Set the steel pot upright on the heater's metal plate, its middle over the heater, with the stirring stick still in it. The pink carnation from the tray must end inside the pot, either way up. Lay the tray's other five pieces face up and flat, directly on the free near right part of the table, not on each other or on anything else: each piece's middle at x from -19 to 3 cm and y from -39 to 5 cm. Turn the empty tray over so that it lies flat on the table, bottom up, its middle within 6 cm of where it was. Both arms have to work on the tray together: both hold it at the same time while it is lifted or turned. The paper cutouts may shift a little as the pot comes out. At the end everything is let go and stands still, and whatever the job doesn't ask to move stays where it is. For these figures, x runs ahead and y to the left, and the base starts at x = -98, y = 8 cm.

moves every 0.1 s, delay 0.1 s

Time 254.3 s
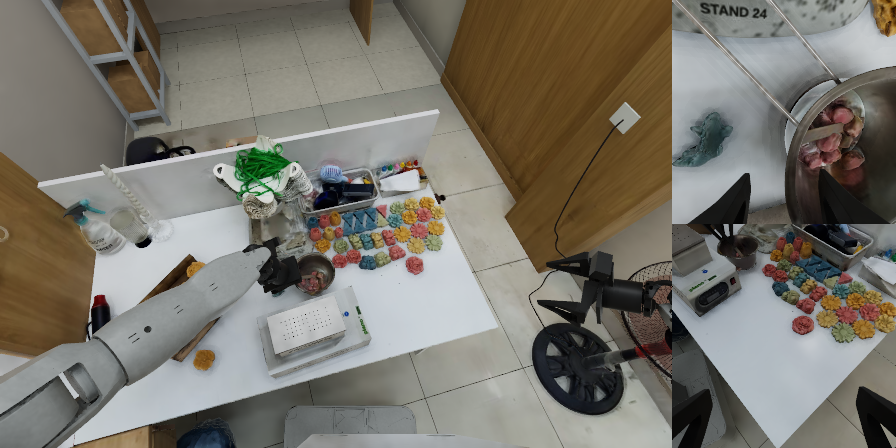C560 R609665311427557538546500589089e645612184 L471724333528595514591469528042e402624244 E500560

L501500503
L501497503500500500460
L500497503500500500460
L500497503501501500473
L499497502501501500493
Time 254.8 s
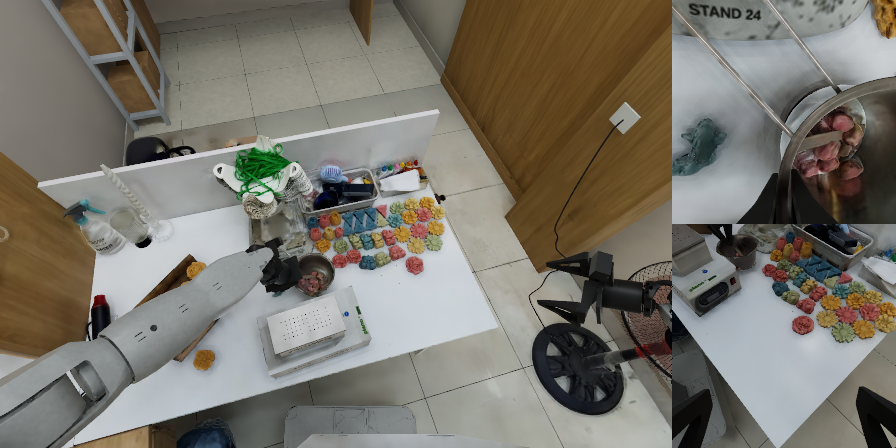C560 R609665311427557538546500589089e645612184 L472724333528595515591468528008e403625244 E500560

L498499500500500500494
L499499500500500500494
L500498500500500500494
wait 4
L500493501
L500487502
L498484502
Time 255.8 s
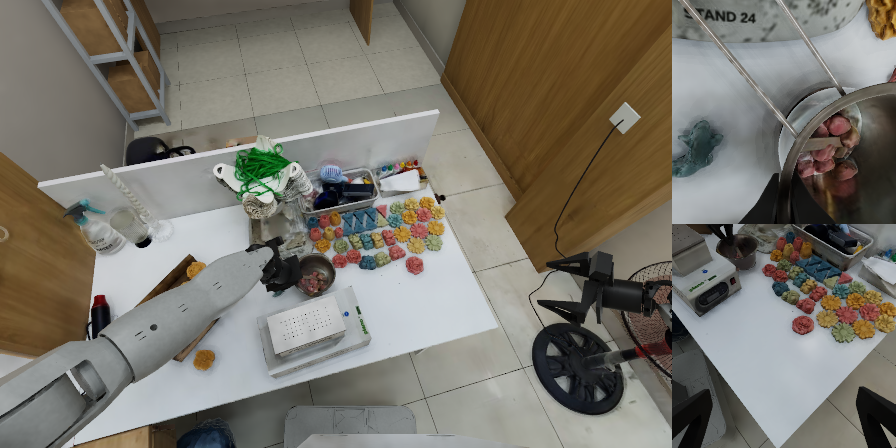C560 R609665311427557538546500589089e645612184 L473724333528595515591469527007e403624245 E500560

L499482503
L499487504
L502491504
L503493503
L504493503
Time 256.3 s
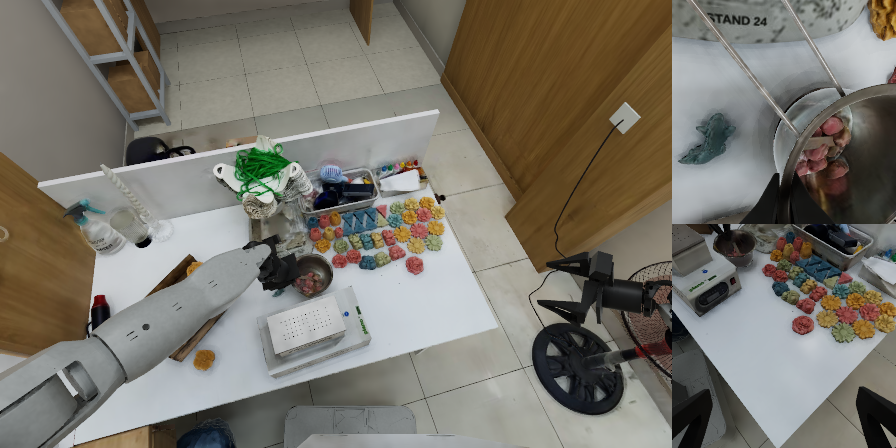C560 R609665311427557538546500589089e645612184 L471721333526595514592471527006e401623244 E500560

L504493503
L503494503
L501496502
L501497501
L500497500
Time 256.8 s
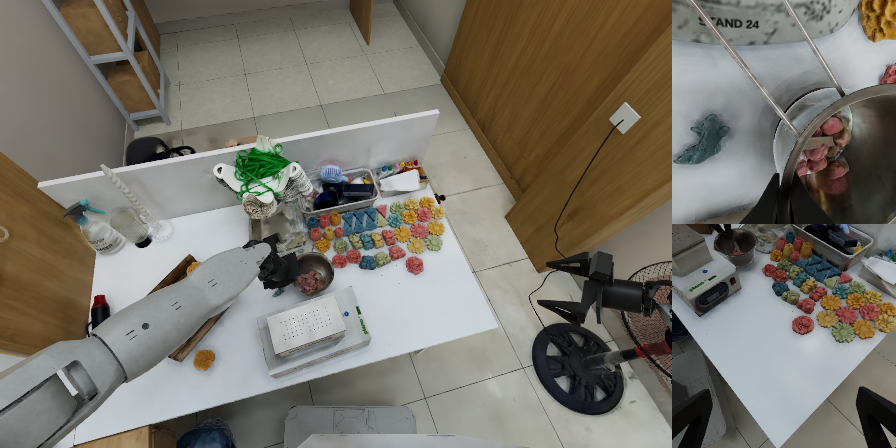C560 R609665311427557538546500589089e645612184 L472720334527595515591470527006e401623244 E500560

L500497500
L500498501
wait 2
L500495498500497499495
L500490497501494499495
L500483493501490498495
L500479489501487497495
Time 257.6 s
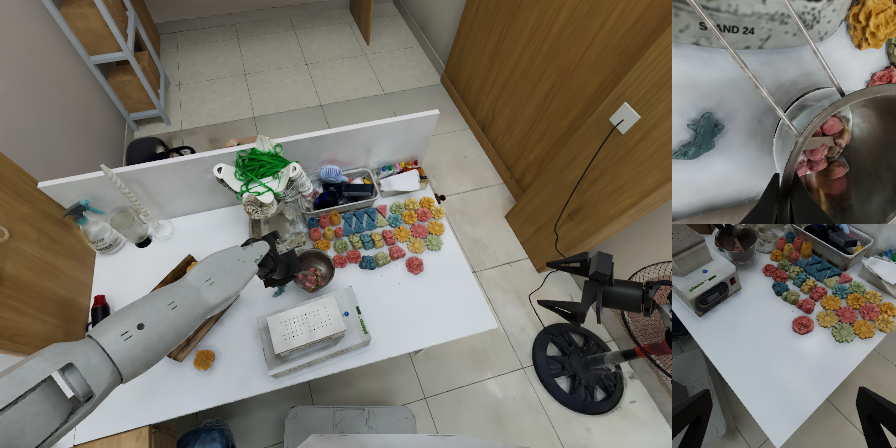C560 R609665311427557538546500589089e645612184 L472716335528594518589467532006e400623243 E500560

L500477485501484496495
L500476484501483497495
L501473483501485497495
L501470483501486498495
L501463482500488499495
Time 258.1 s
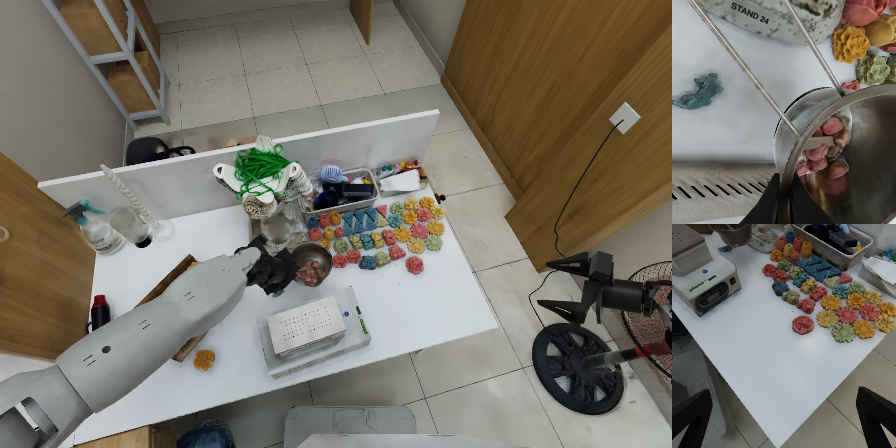C560 R609665311427557538546500589089e645612184 L473704330528592528575461554006e394621234 E500560

L501457482500489500495
L502455479500489500495e488492481
L502456476500489500495e489492480
L504469463499492500495
L504480452499496500495
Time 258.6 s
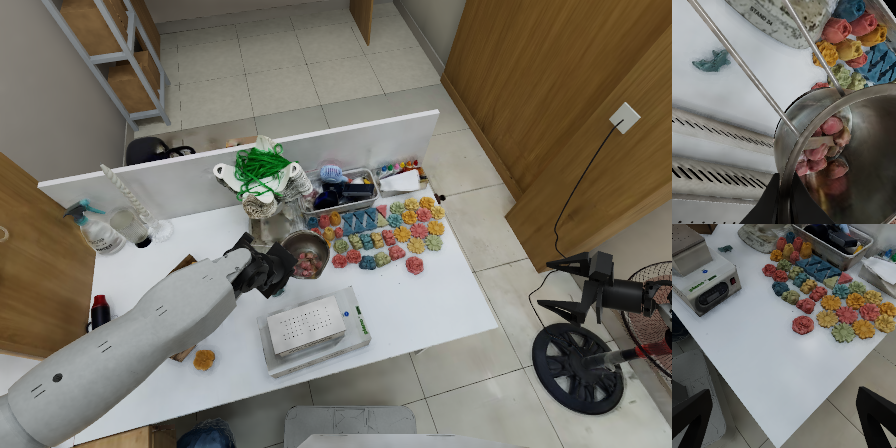C560 R609665311427557538546500589089e645612184 L473682323522591535562459567006e388617225 E500560

L501493446
L500501444498499501495
L500504450
L501503454499499500495
L501505465
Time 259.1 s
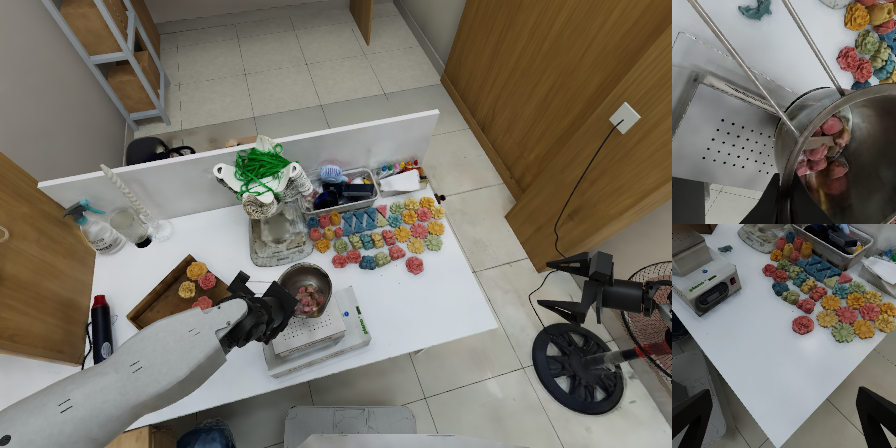C560 R609665311427557538546500589089e645612184 L475679299521592534559461571006e381611214 E500560

L500507475
L500509484e496493497
L501508489e497494500
L499508494
L498509498
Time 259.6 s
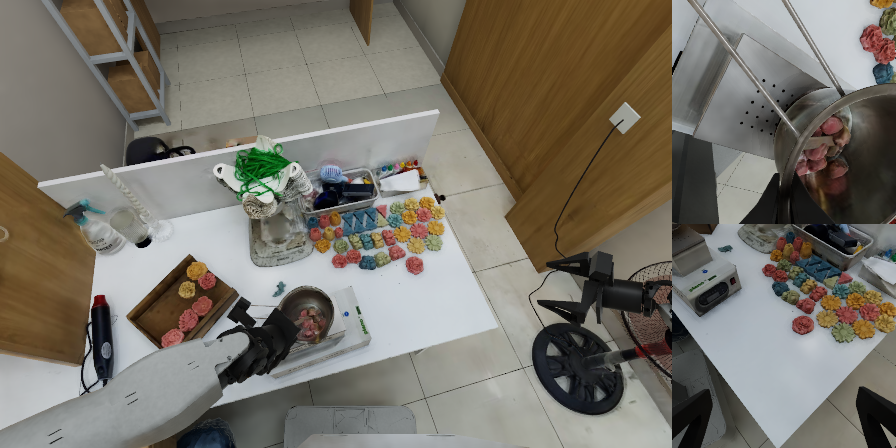C560 R609665311427557538546500589089e645612184 L476683289522592533559461571006e378608210 E500560

L498511497
L499511496
L501507496
L501503497
L501501497
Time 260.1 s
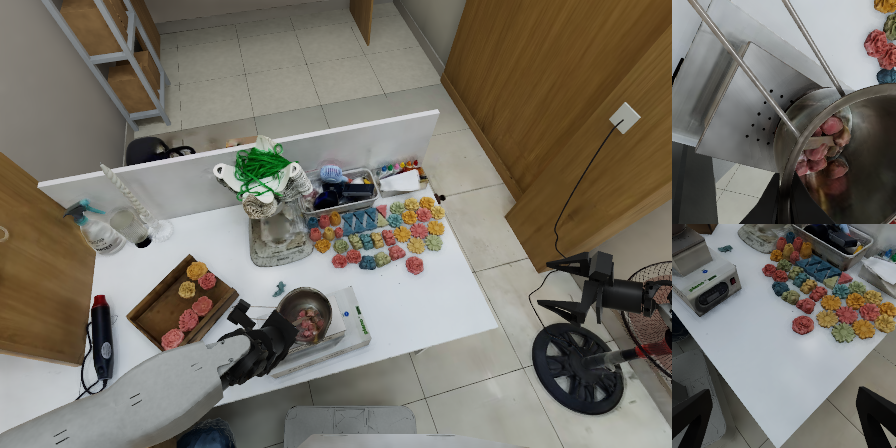C560 R609665311427557538546500589089e645612184 L475687289521592534559460571006e379609209 E500560

L500501497
L499501497
L499501497
L499501497
L500500498
L500500498
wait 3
L500499499500499500527
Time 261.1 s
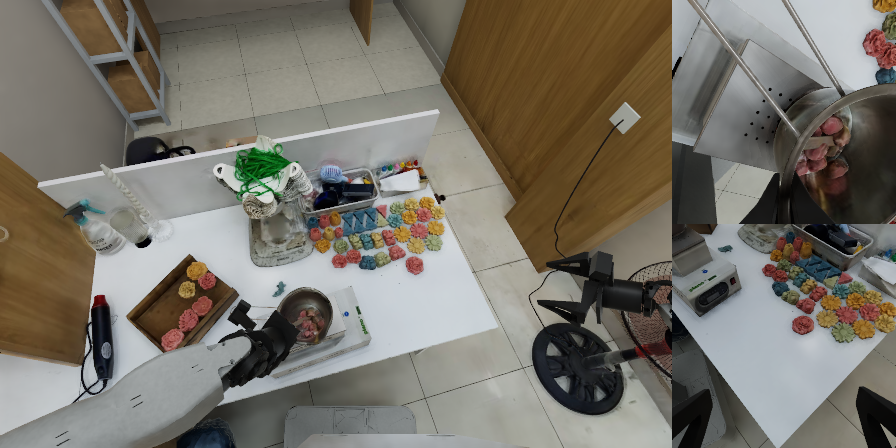C560 R609665311427557538546500589089e645612184 L475687289521591535559460570006e379609209 E500560

L500499499500499500527
L500498500500500500521
L500498501
L500498501
L500498501
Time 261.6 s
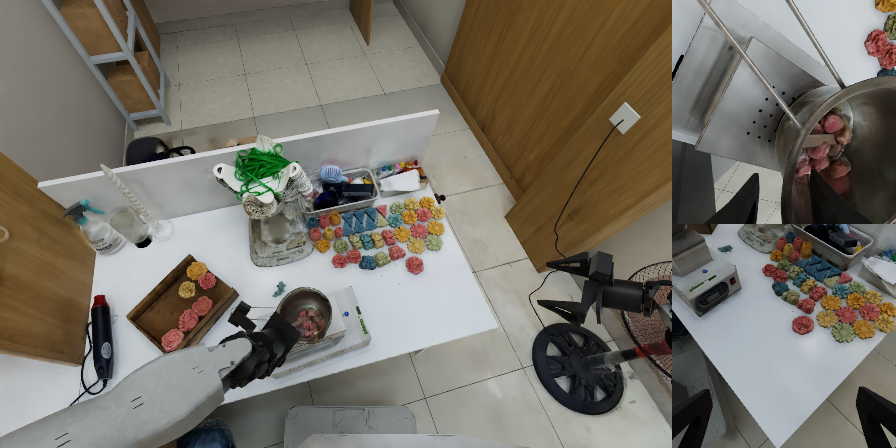C560 R609665311427557538546500589089e645612184 L475687289521592535558460571031e379609208 E500560

L500498501
L498492498
L497485495
L496479492
L493477491
L492469489
L492462488
L499471504501511505500
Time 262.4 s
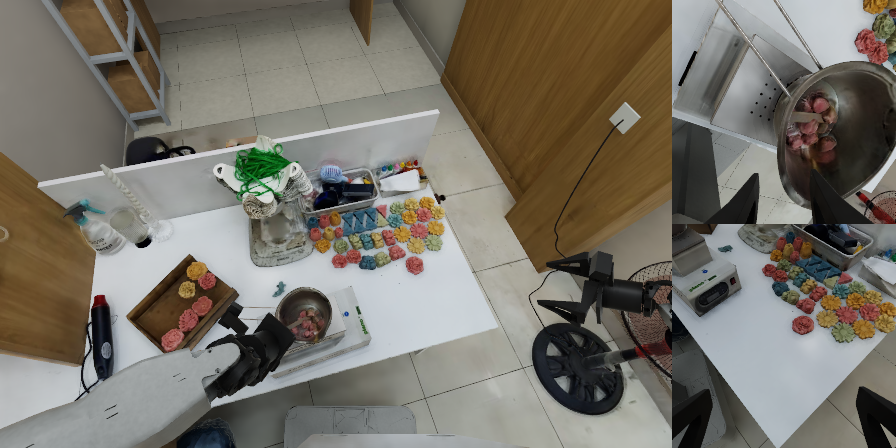C560 R609665311427557538546500589089e645612184 L474676285521591535558460570031e375603209 E500560

L506483520502522509500
L515490540504529511500e503495566
L519491551504531511500e502479594
L520494558504538515500e504466616
L522494571505547519500e510457634
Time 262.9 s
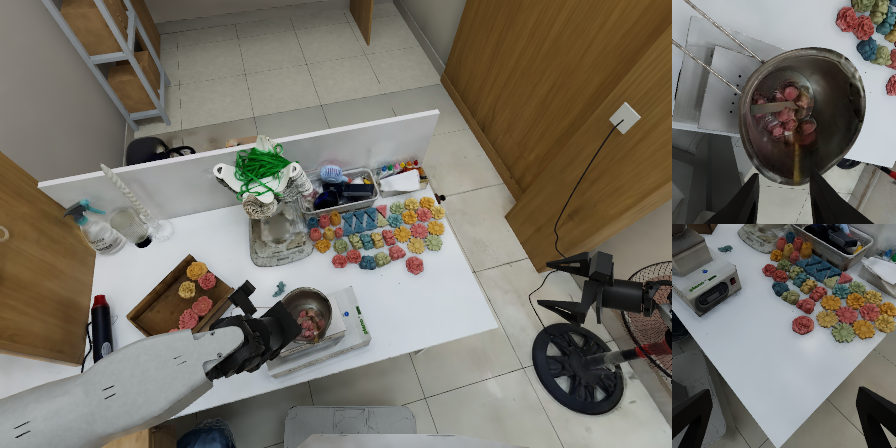C560 R609665311427557538546500589089e645612184 L477670289522592531576464554031e374602218 E500560

L525493585506556523500e519453648
L528493596507564527500e528450657
L531494606508573531500e538452662
L533495616509580534500e547453666
L535504626509585537540e557456667
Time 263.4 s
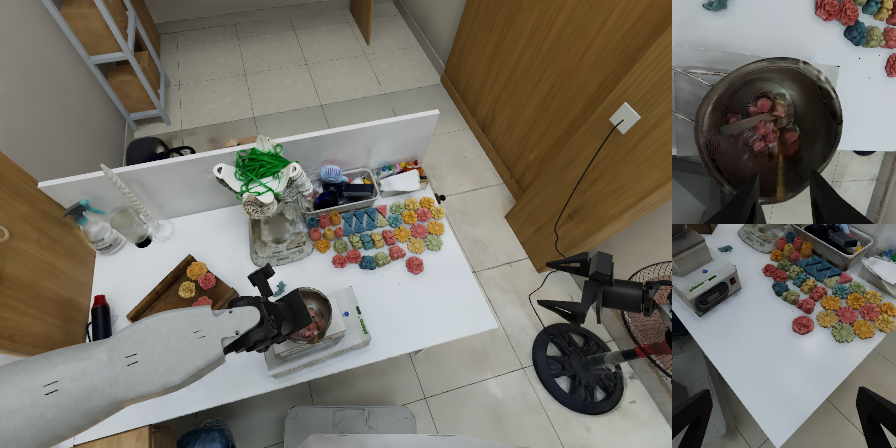C560 R609665311427557538546500589089e645612184 L482671296523593529586466538031e375601232 E500560

Re500498501 L536512635510590539540e568458668
R499504498e499495501 L538531641508588538532e581465665
L541550650507586537513e594474661
R501494501 L542573654506583535505e608487654
R501496501 L541594653504579534500e621499644
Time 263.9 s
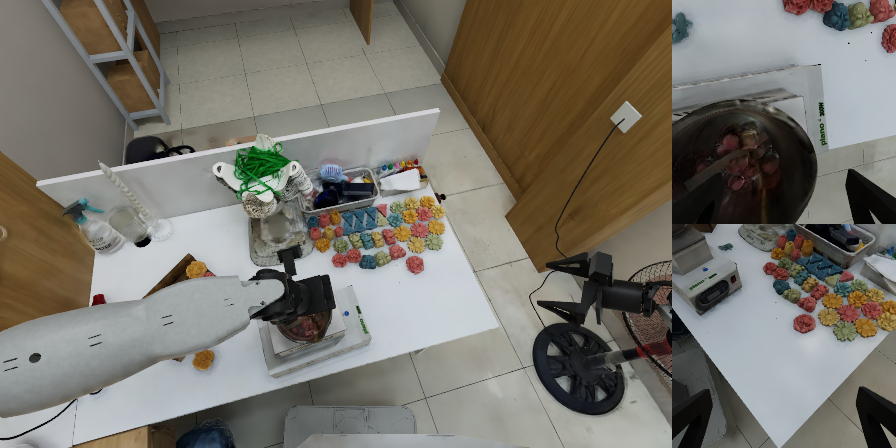C560 R609664311427557538546500589089e645611184 L490675306525594524595472513076e381600248 E500560

R500497501 L541609651502574533500e632508634
Re498500500 L539620646501567531500e642518621
R500496501e498504499 L535623633499559528500e642525604
R500500501 L531623618497552526500e642530589
R498504499 L526611599495544524500e631529574
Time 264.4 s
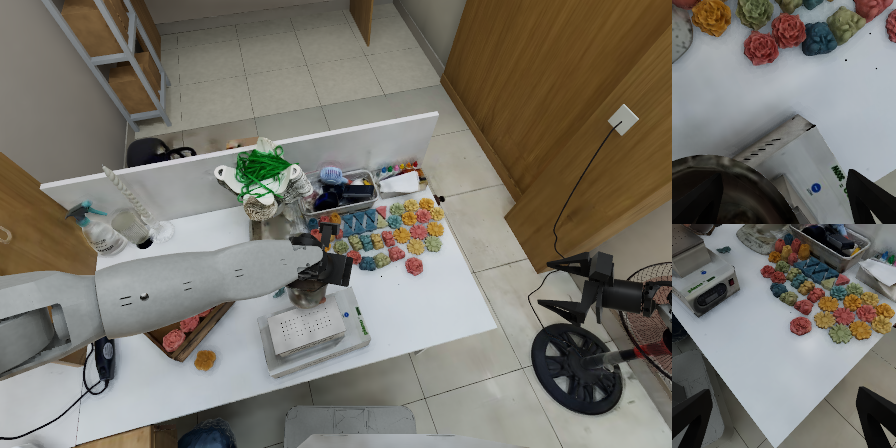C561 R609665309427556539547499588089e644612182 L498696328522595521595484473077e398604267 E500560

R499502499e502504499 L522597582494537521500e620526561
Re503504499 L516579567494530520500e602522550
L510559553495523517500e583516539
R501504498 L506539539496516513500e563509529
R500502499 L505522528497510509500e543504519
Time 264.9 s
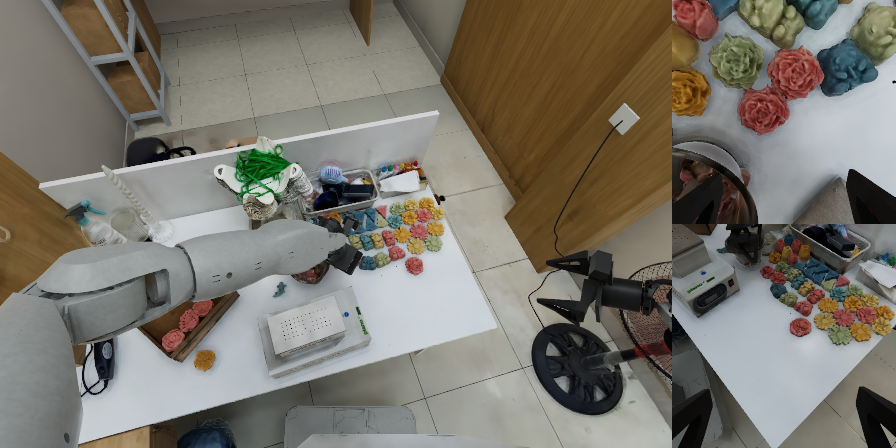C561 R609664310427556539546498589089e644612182 L504718345514598513585495447077e420610280 E500560

L504508516499504505500e523502510
L501503504
L497503499
L497503499
L498503498
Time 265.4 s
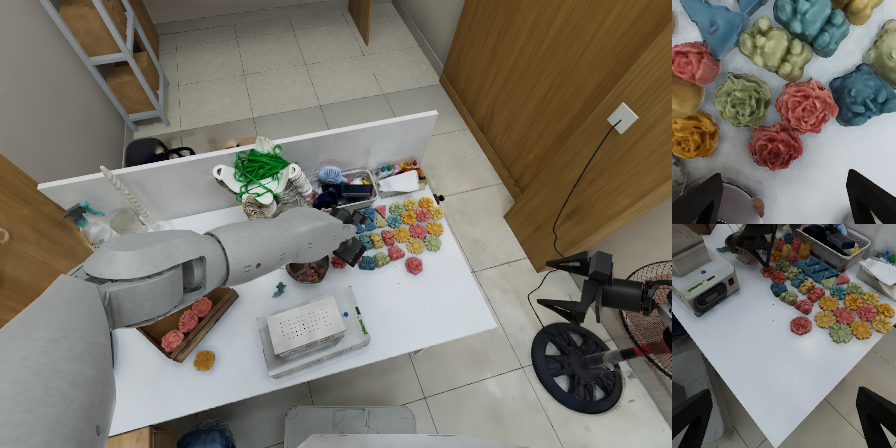C560 R611662311427557539546499589089e647609183 L508718352508599511581500442077e433608286 E500560

L498502499
L499502499
L499502500
L501502500
L501502500
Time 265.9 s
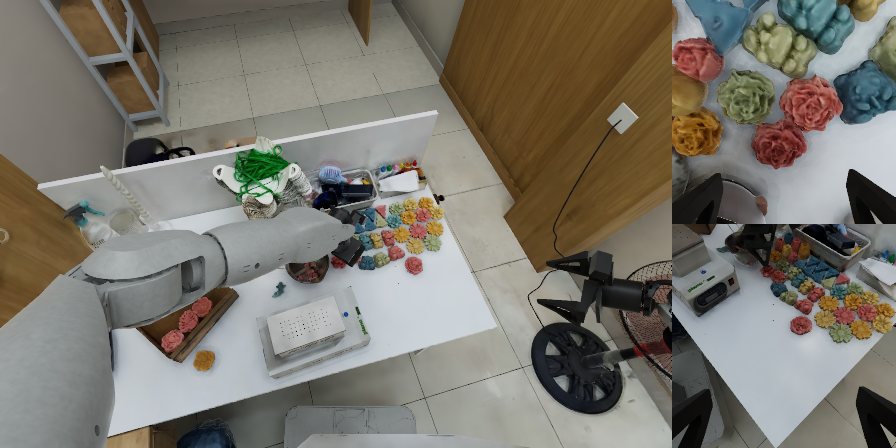C560 R611662311427557539546499589089e647609183 L507719352508599511581500442077e433608285 E500560

L501502499
L501502499
R500502500 L500502500
R500502499
hold
R500502500
R500502500
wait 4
L501493500501499499500
R500502500 L502485500
L502474500502497498500
L500467501504496497500
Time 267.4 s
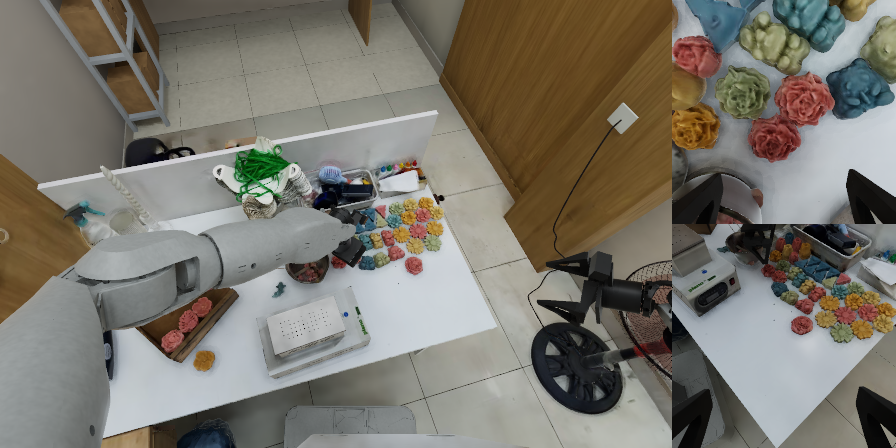C560 R611662311427557539546499589089e647609183 L507715351508599512582500443077e430607285 E500560

L495468498504493496466
L488475494503491497466
L484486490501487496479
L484494486499484495500
L482502483498483495500e478502485
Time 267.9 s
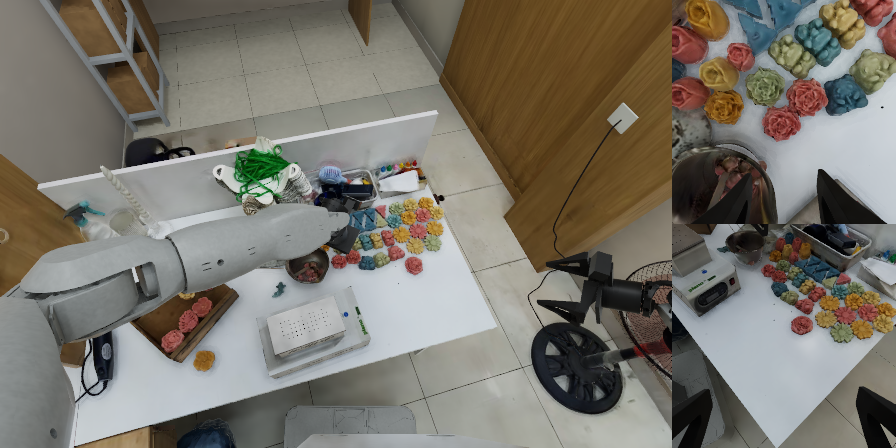C560 R611662311427557539546499589089e647609183 L505701352512597519589498454040e419606281 E500560

L480503482498483496500e477500485
L478501485499482496500
L478498489500481496500
L478501484500482496500
L479503482499483496500
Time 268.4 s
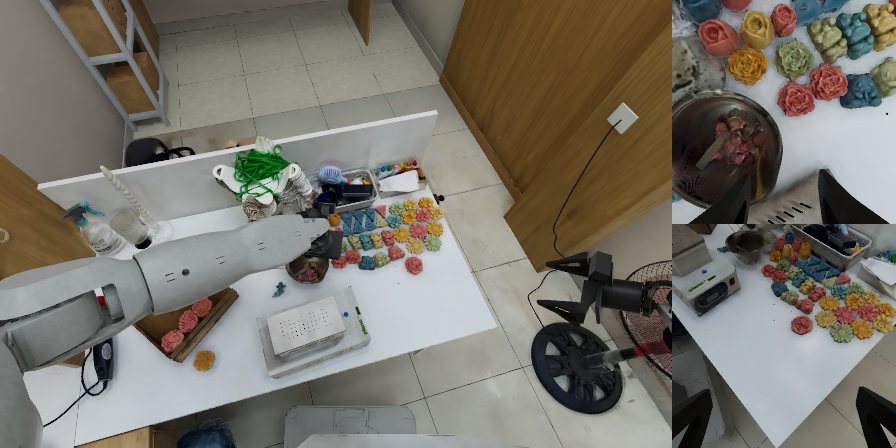C560 R611662311427557539546499589089e647609183 L496699345513597522599489487042e408607271 E500560

L479504481498483495500
L478503484499483495500
L478504486499482496500e481498483
L478506486499482497500e483499484
L480507489499484496500
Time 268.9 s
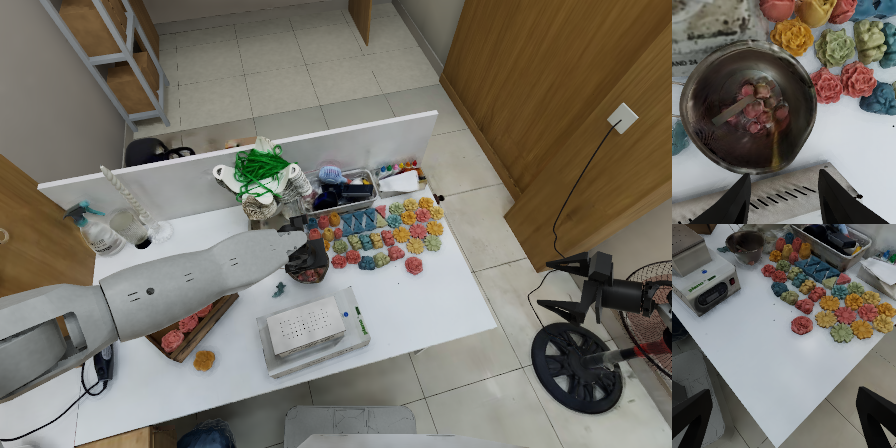C560 R611662311427557539546499589089e647609183 L486700337514596525597481518042e400607262 E500560

L483508490499486495500
L484510491498487495500
L486511492498487494500
L487511494498488493500
L486513494498488494500
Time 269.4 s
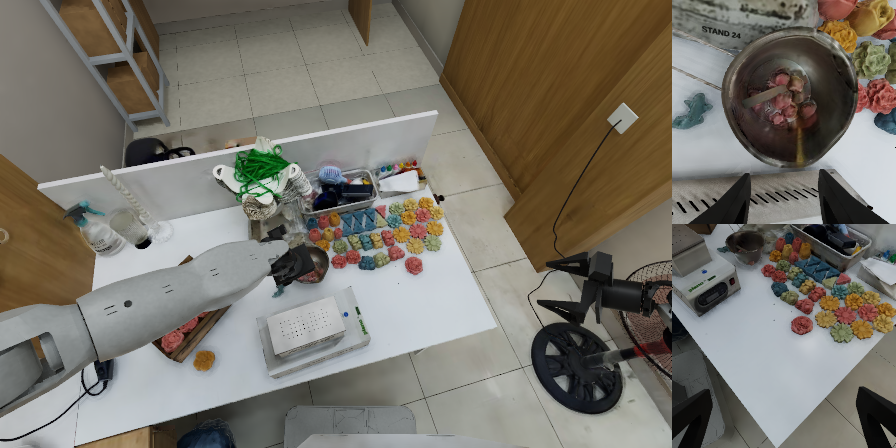C560 R611662311427557539546499589089e647609183 L479703333517595526588473540042e395608254 E500560

L485514495498487494500e498513478
L485515496498487494500e500516476
L485519493497487493500
L486522489496488494500
L488518492497490496500
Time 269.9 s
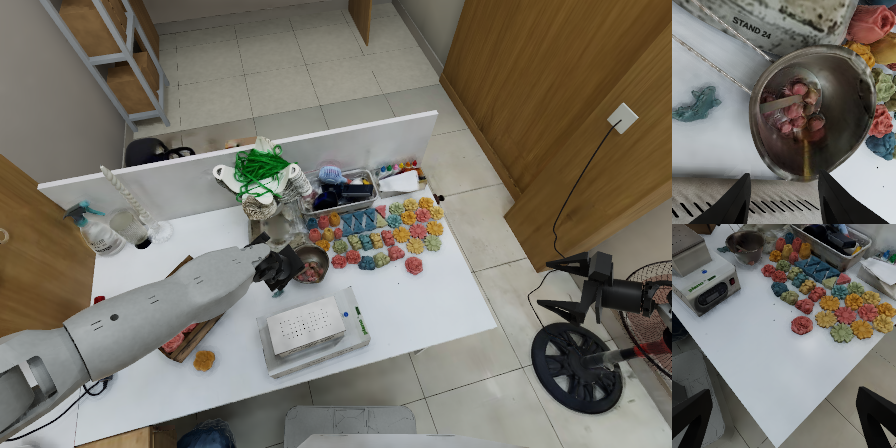C560 R611662311427557539546499589089e647609183 L474707332523593527574465558042e394612246 E500560

L490510498499492497500e506516479
L494504502500496498500e506515483
L497506497e504511488
L503510489
L503507493
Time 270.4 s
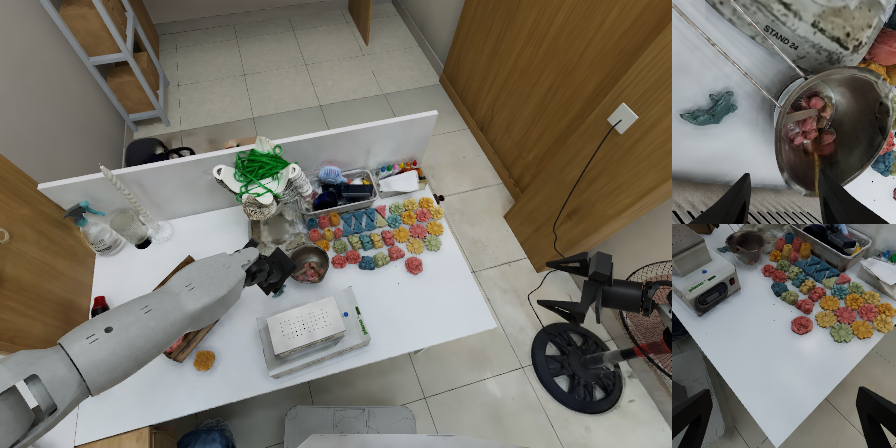C560 R611662311427557539546499589089e647609183 L470710332524593528566463565042e394615240 E500560

L501502499
L499501502
L499502501
L500502500
hold
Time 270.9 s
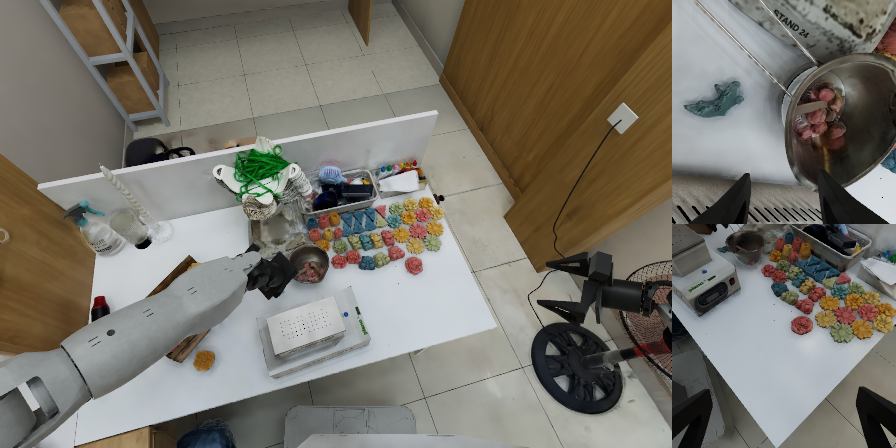C560 R611662311427557539546499589089e647609183 L470711330524593527567464565042e395616239 E500560

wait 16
L501507502
L503513504
L505517506e517518495
L507517507e520521493
L508520502
L508524496
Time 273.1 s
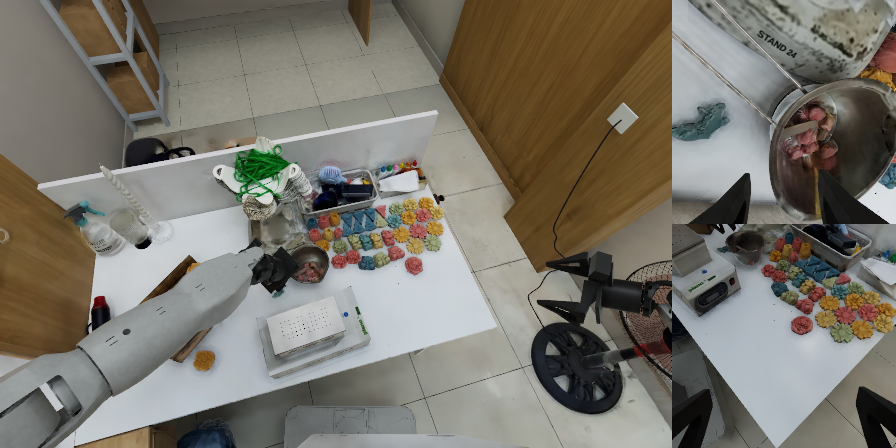C560 R611662311427557539546499589089e647609183 L471715335524593529566463565042e401620239 E500560

L506520500
L505515505e518516495
L504509504e514514493
L504507498
L504508491499501500460
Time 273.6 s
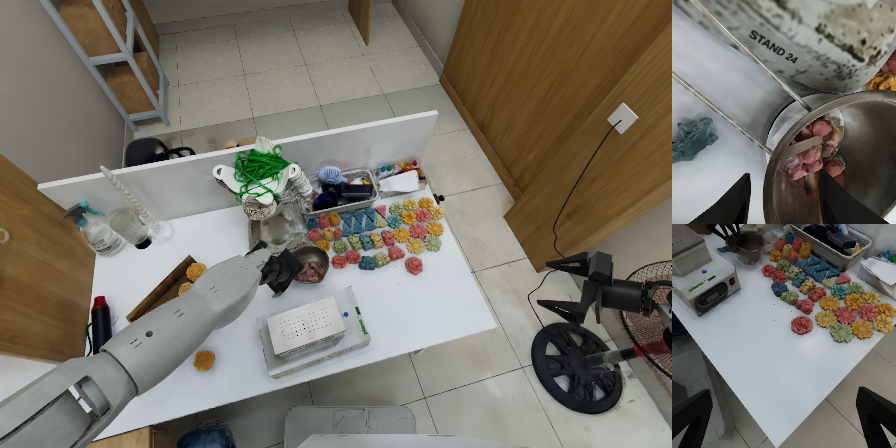C560 R611662311427557539546499589089e647609183 L473721338524593529566462565042e407625238 E500560

L500505495499500500460
L499502499500500500473
L500502500500500500493
L498502500500500501495
L499502500500500501495
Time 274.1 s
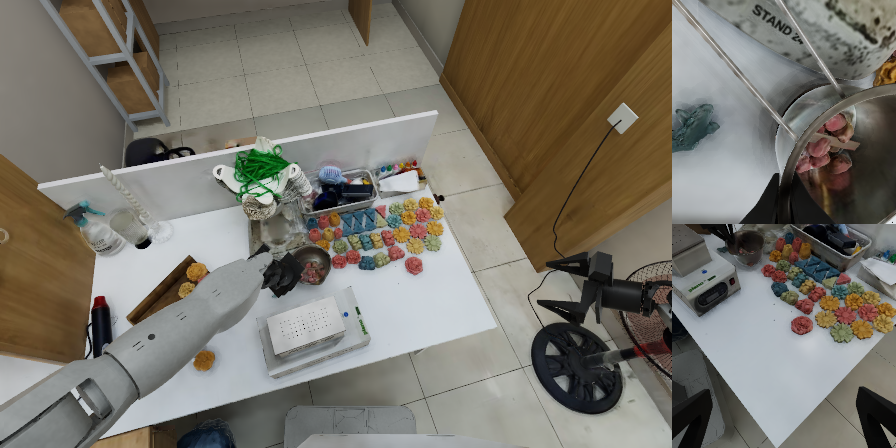C560 R611662311427557539546499589089e647609183 L474722335525593528567463565006e407625237 E500560

L499502500500500500495
L499502499
L499502500
L499502500
L499502500
L499502500
L500502500
hold
L500502500
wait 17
L501496499
L501490498501500499495
L499482497502500498495
L502477496503500497495e492501483
L504468497503499497495e491501482
L505464493
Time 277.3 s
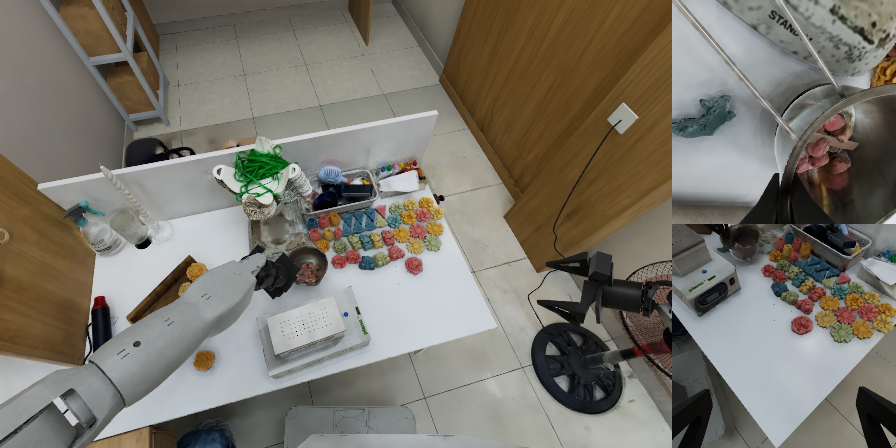C560 R611662311427557539546499589089e647609183 L471716333524593529566462565006e403624234 E500560

L509460486
L505454487
L502449488e482491484
L502447487502499499495e483491484
L507450479502498498495
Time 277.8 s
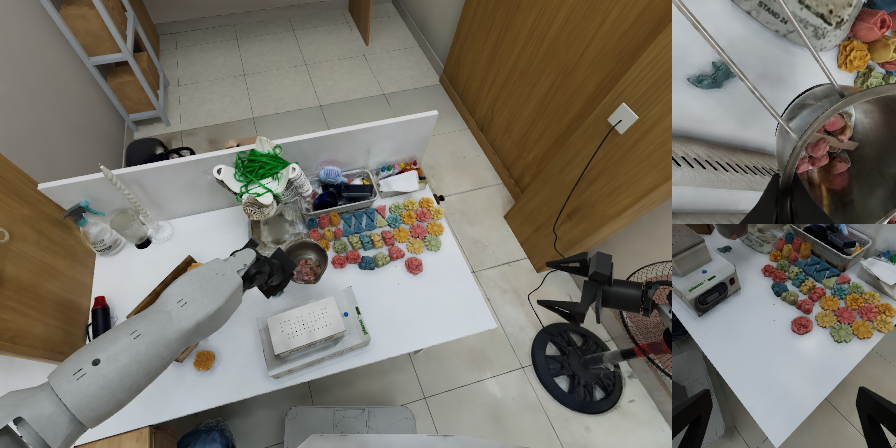C560 R611662311427557539546499589089e647609183 L472695328524592530565462565006e396620227 E500560

L509454470
L507465461500498499495
L505473458501497499495
L506485452501497499495
L507496445500498500495
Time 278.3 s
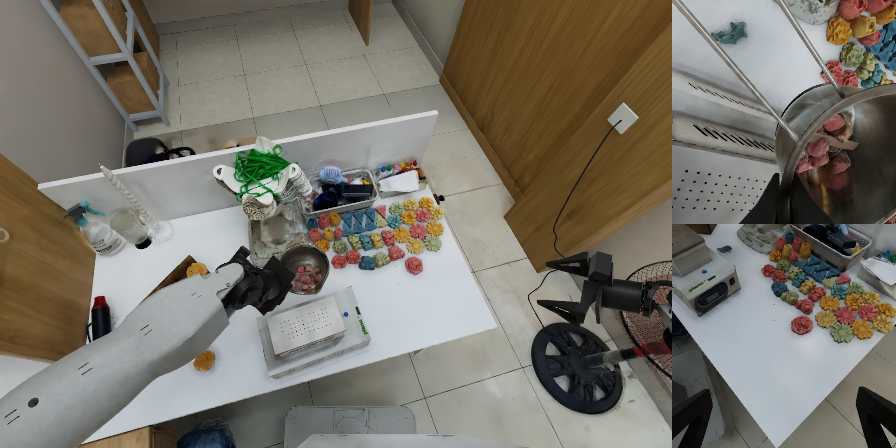C560 R611662311427557539546499589089e647609183 L475678311524592531562461568006e387613218 E500560

L506501452501498500495
L506501460501498499495
L505503473
L504504484
L504505492e497498499
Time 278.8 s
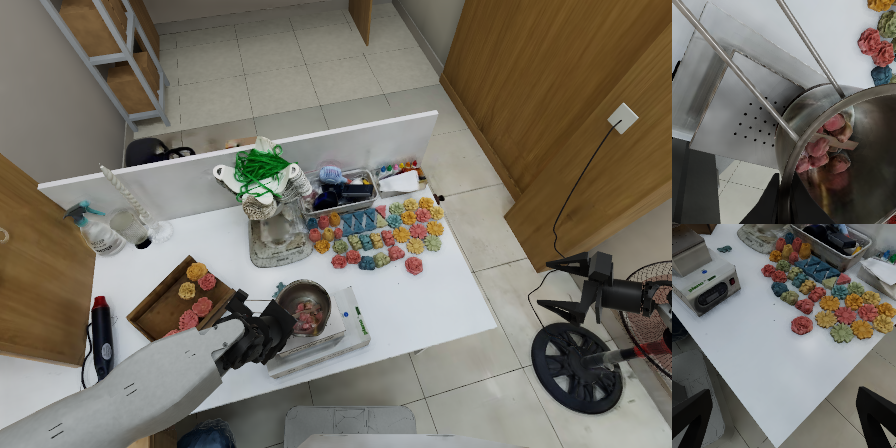C560 R611662311427557539546499589089e647609183 L476681291522593530559463571006e382608207 E500560

L505506494e497498501
L503506499
L502507502
L502507504
L503507502
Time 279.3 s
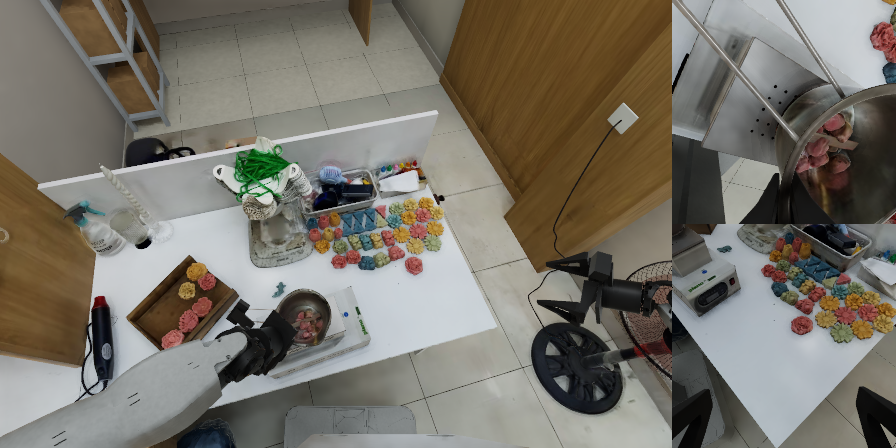C560 R611662311427557539546499589089e647609183 L476685288522592531560462571006e381607206 E500560

L504504502
L504502500
L502502499
L502502499
L502502499
L502502499
L502502499
L501502499
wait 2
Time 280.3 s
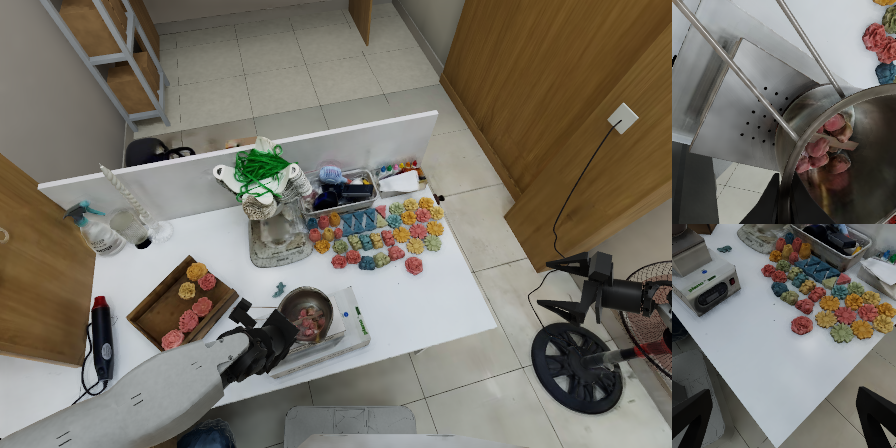C560 R611662311427557539546499589089e647609183 L477685289523592533559460570006e382608206 E500560

hold
hold
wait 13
L500501500500499500535
L500501500500499500535
L500501500500499500527
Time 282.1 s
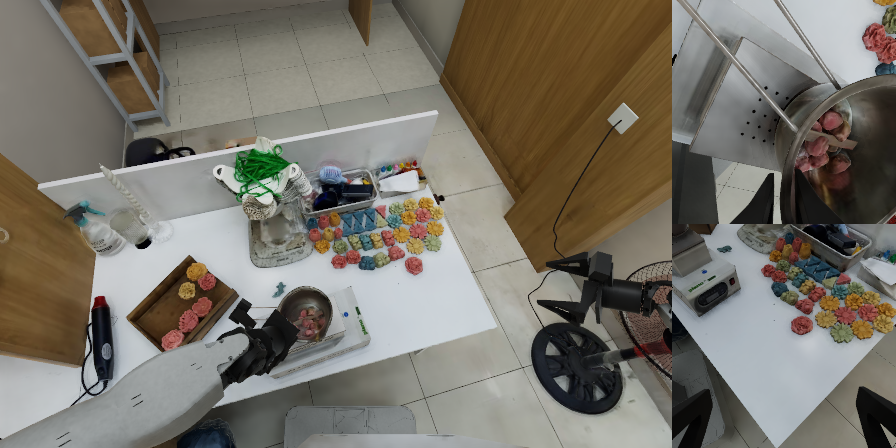C560 R611662311427557539546499589089e647609183 L477685288523592533559460570023e382608206 E500560

L500500502500500500508
L500500502
L500500502
hold
hold
hold
hold
hold
hold
hold
hold
hold
hold
L500502501
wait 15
L499497498
L498492496
L496490495
